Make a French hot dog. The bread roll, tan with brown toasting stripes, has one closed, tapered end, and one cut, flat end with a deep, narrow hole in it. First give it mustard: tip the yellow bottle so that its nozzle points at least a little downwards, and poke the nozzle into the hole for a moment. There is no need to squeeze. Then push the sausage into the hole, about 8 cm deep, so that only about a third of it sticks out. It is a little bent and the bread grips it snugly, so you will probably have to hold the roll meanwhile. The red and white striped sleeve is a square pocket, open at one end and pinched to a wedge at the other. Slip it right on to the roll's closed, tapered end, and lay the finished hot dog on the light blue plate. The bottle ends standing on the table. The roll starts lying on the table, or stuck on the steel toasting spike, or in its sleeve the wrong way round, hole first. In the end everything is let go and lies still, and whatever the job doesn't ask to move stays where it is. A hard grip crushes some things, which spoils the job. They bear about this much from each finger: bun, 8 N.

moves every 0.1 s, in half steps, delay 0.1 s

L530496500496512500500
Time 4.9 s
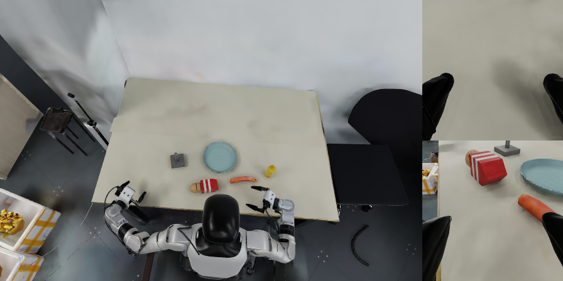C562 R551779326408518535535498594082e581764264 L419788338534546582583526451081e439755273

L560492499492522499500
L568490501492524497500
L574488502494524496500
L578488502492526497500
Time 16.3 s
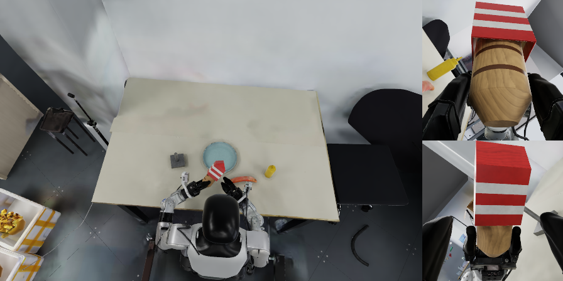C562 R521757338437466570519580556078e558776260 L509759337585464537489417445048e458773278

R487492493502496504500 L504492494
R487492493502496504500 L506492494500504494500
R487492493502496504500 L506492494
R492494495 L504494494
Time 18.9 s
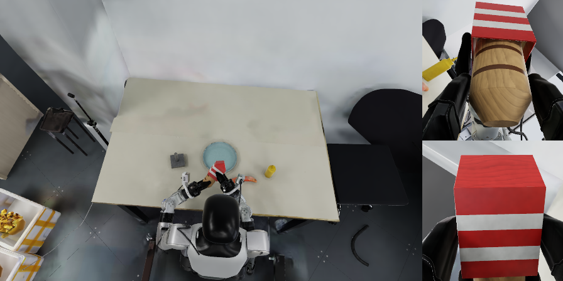C562 R514751348446454570506581558061e549778270 L510758336585462536486417446048e459773278

R496500502500498498488
R496500502500498500488
R496500502500500500488
R498500500500500500494
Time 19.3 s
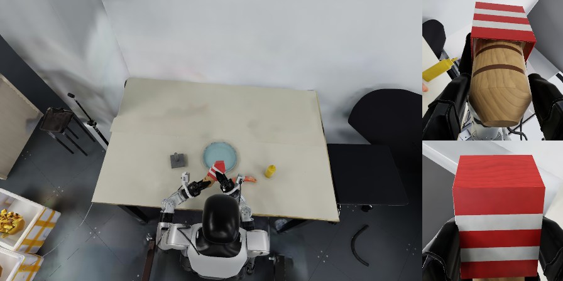C562 R513751348445454570506581558053e550778270 L509758336585462536486417446048e459773278

R498498500500500500494
R498498500500500500494
R498498500500500500504
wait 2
R507492507 L493506491
R513486515 L487510485
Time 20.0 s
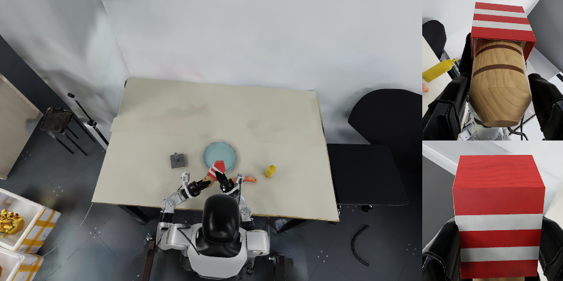C562 R513751348445454570506581558053e550778271 L509758336585462537486417446048e459773278

R526478524 L480518478
R545472535500506504500 L480526472
R545474537 L474528474
R541476535 L472526476
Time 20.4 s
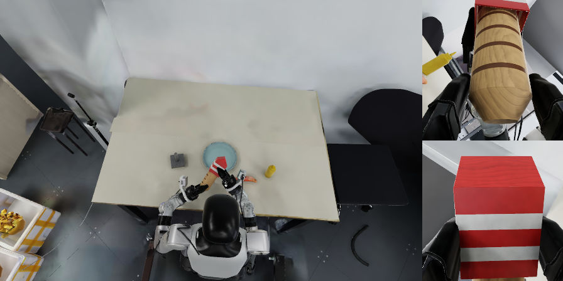C562 R516747352444454569506581559053e552777275 L506761332585461535484417446048e457772274

R534494521501494488500 L465512489502496504500
R525512508504488474500 L460502501502496504500
R520524500505484465500 L457494509
R518520497507482465500 L455492510
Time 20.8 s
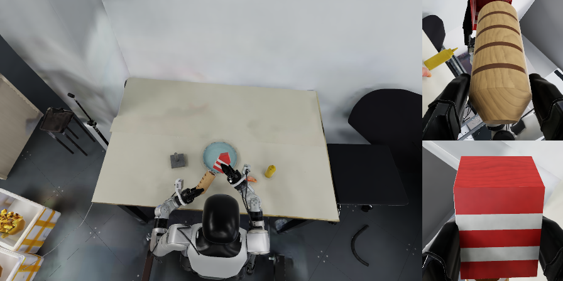C562 R519747355436460565512579560053e559775281 L501762329586462535485417446048e454771272

R518520497509482465500 L455490510
R520520498509482465500 L453488510
R520522498509484463500 L467492509
R516524497507482463500 L481496508
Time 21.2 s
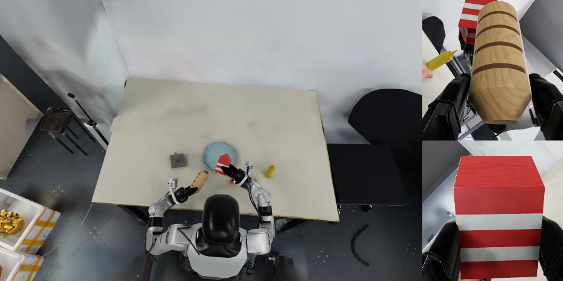C562 R520750354420474554521572566053e568770286 L495760330586462535485417446048e451768273

R516524495507482463500 L490500505
R516524495509484463500 L492500505
R515524493509484461500 L494500504
R513522491509484463500 L496500502
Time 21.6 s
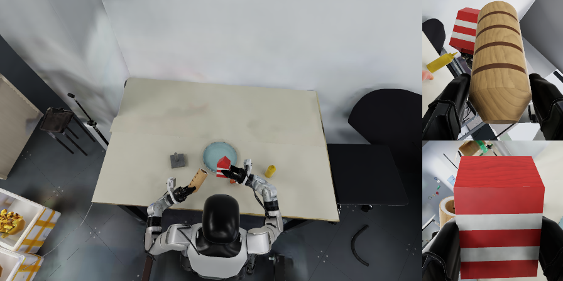C562 R520756351409492541528563573053e574764290 L493760330585461535485418445048e450768273

R513522491509484463500 L496502502
R515522493509484463500
R515522493511484461500
R513522493511484461500
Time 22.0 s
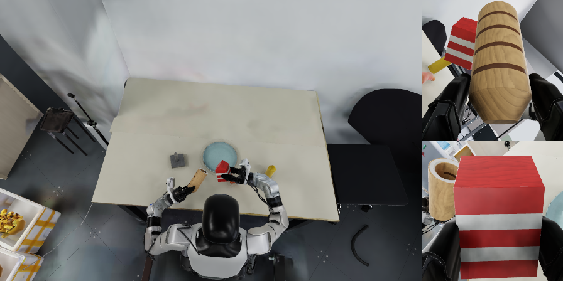C562 R520761348405513529532552579053e578759293 L493760331585462536486417445048e450768273

R511522491511484461500
R511518489511484463500
R511518489511484463500
R511520489511484463500
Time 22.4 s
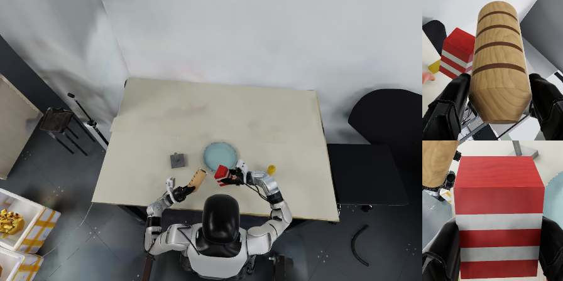C562 R520767345408535518532540586053e580753296 L493760331585462536486417445048e450768273

R511520489513484463500
R511520489513484461500
R509518491513484461500
R509518491511484461500
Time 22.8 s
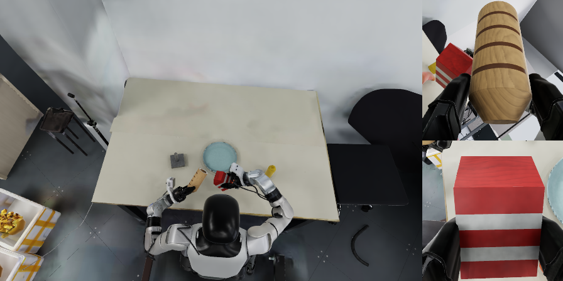C562 R519772340417555509528528592053e580749300 L493760331585462536486417445048e450768273

R511520491511484461500
R511520493511484463500
R511520493513486463500
R509520493513486463500
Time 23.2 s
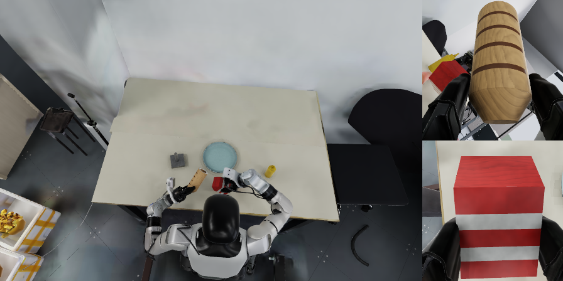C562 R519777337430572502521518596053e579745303 L493760331585462536486417445048e450768273

R507520493513486461500
R508520497513486461500
R508526497513486463500
R508526499513488465500
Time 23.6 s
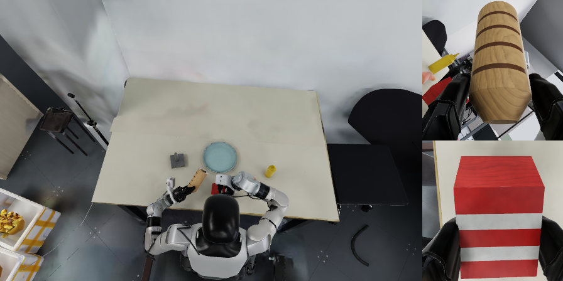C562 R519783332450586498511509599053e575742308 L493760331585462536486417445048e450768273

R506516506510494477500
R507512513509500487500
R505510518508504495500
R502508520508504499500
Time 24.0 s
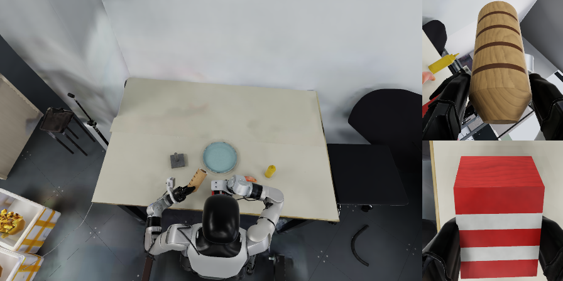C562 R520789329466594496503505600053e570741311 L493760331585462536486417445048e450768273

R502508520506506502500
R502506520506506502500
R500500520506506502500e502492502
R500500520506506502500e502490502
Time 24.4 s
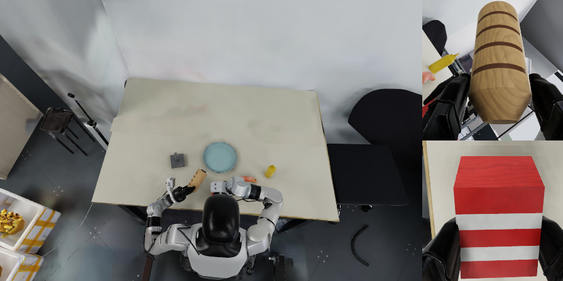C562 R520793329468595498502503600053e569742311 L493760331585462536486417445048e450768273

R499502516502506504500
R501502516502508504500
R503500514502508504500
R505500514500508502500
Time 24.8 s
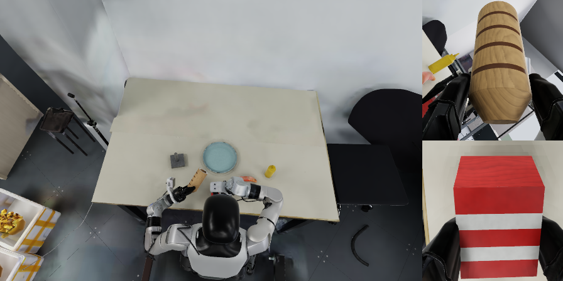C562 R519793330468595499501501600053e569741312 L493760331585462536486417445048e450768273

R505500514500508502500
R505500512500508502500
R505498512500508502500
R505498512500508502500
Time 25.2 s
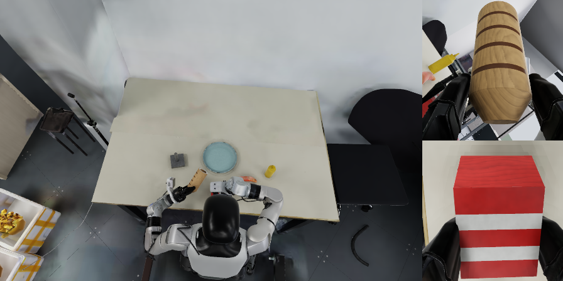C562 R519793330467595499500501600053e569741312 L493760331585462536486417445048e450768273

R505498512500508502500
R505498512500508502500
R505498512500508502500
R505498512500508502500
R505498512500508502500
R505498512500508502500
R505498512500508502500
R505498512500508502528
R505498512500508502528
R501492516502508504518
R499490516504506504500
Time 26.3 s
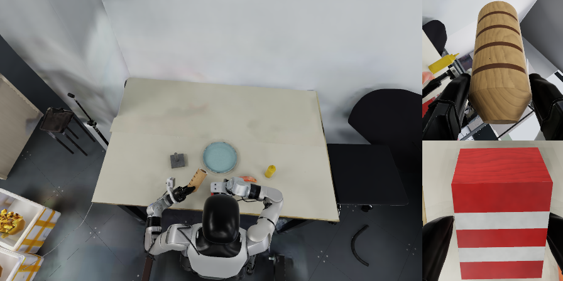C562 R520794330468595498502502600078e570742311 L493760331585462536486417445048e450768273

R499492510
R500496506
R500498504
R508466501
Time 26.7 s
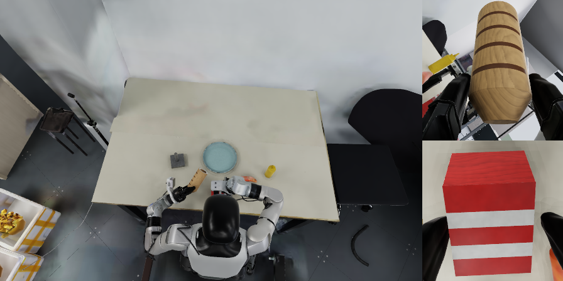C562 R520793331467594500504501600079e570741311 L493760331585462536486417445048e450768273

R518434501
R536422501505508508500
R550434500509516515500
R560460503514526523500
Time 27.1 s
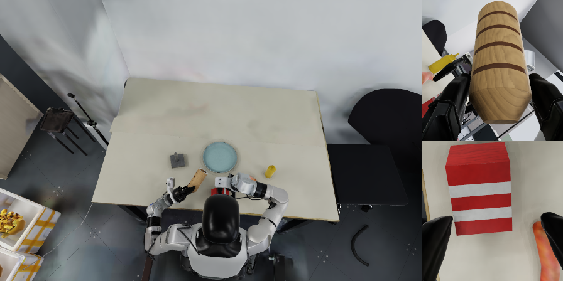C562 R526783333466594505510498600079e575736309 L493760331585462536486417445048e450768273

R557478506516526527500
R555482512520528528494
R556480518524528530494
R554478520526528530494
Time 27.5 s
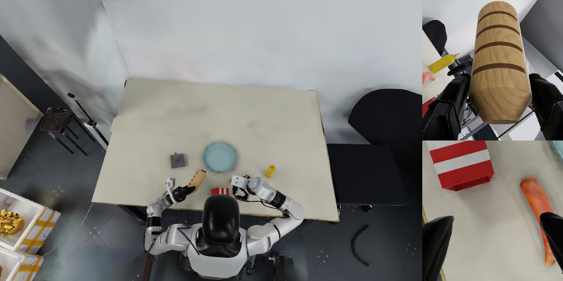C562 R540781334456588520531494595076e588736294 L493760331585462536486417445048e450768273

R554478522526528530500
R552472528528530530500
R559474529528532530500
R559472529528532530495e504448448
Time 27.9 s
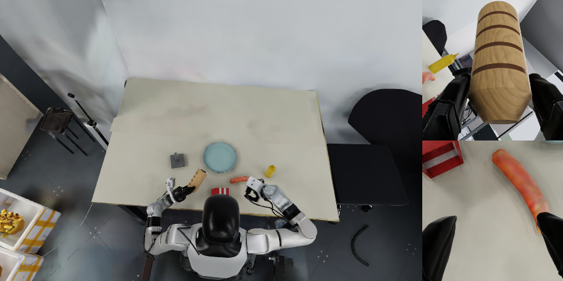C562 R552781335450577539551490586072e594733278 L493760331585462536486417445048e450768273

R561468533530532530495e499450464
R563468533529532532495
R567474531529534532500
R571472532528536528500
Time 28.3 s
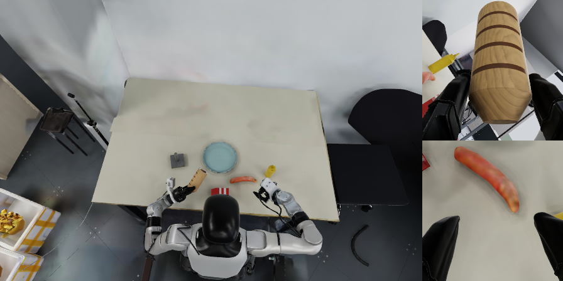C562 R565779338448563558569490572067e594726270 L493760331585462536486417445048e450768273

R574476528526536526500
R550482518518524519500
R547490512513522517494
R545494508511520515495
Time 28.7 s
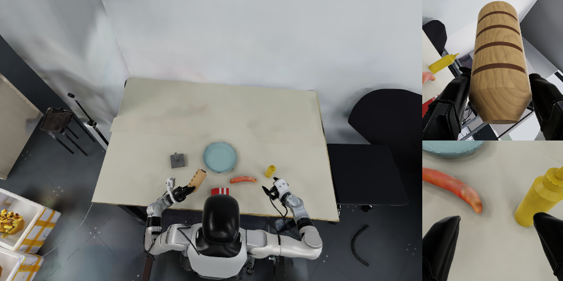C562 R576775342454547575582492556065e594729267 L493760331585462536486417445048e450768273

R551496508511522517500
R532496503507514509500
R528496504505512510500
R524496504505512508500
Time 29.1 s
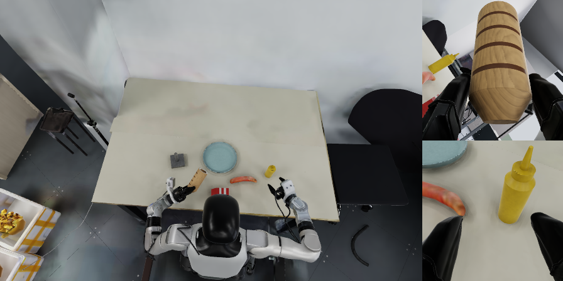C562 R583775343458539582588495547062e594733265 L493760331585462536486417445048e450768273

R528498504505512510500
R522496504505510508500
R522496504505510508500
R520498502505510508500
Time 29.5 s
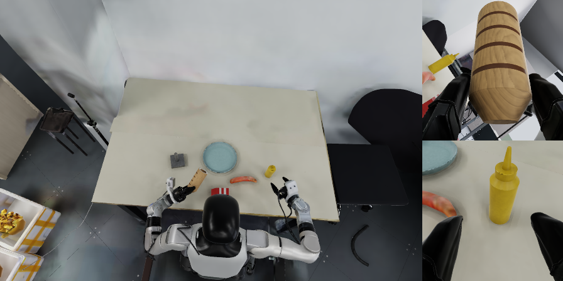C562 R587775344461535585591498542062e594735264 L493760331585462536486417445048e450768273

R520498502505510508500
R516498501502508506500
R510498499
R506498500
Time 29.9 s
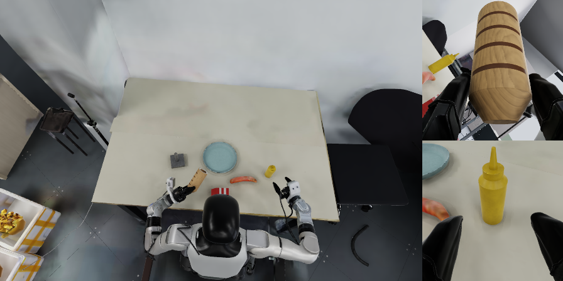C562 R590775344465532588593500537062e594737263 L493760331585462536486417445048e450768273

R504498500
hold
hold
hold
hold
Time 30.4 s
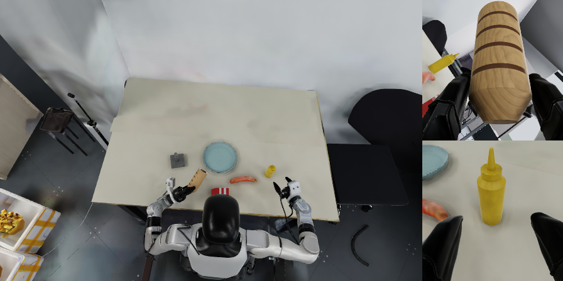C562 R590774344465531588593501536062e594737263 L493760331585462536486417445048e450768273

hold
hold
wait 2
R488512525
R478522550502498498500
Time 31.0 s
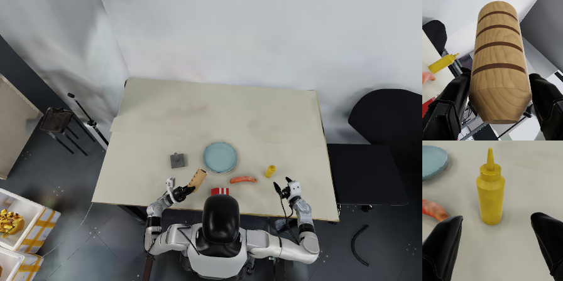C562 R590774344465531588593501536062e594737263 L493760331585462536486417445048e450768273

R481528538
R484542531492498497495
R479542542492500497495
R476534548496500498495
